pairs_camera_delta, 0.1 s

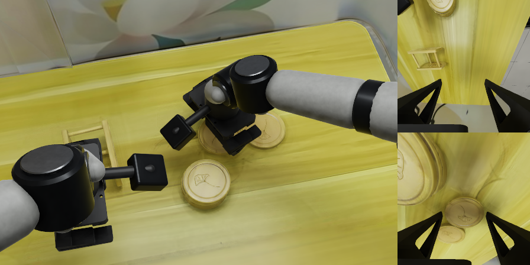R 38 -1 970, 0 48 88, -58 -71 39, 89. L -151 103 736, -3 45 89, 20 88 -44, 89. Camera 868, 0 -48 -88

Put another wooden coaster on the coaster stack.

R: position x=-1 y=+3 z=+3 rotation rx=-0.2 ry=-0.3 rz=+0.0 grip=+1
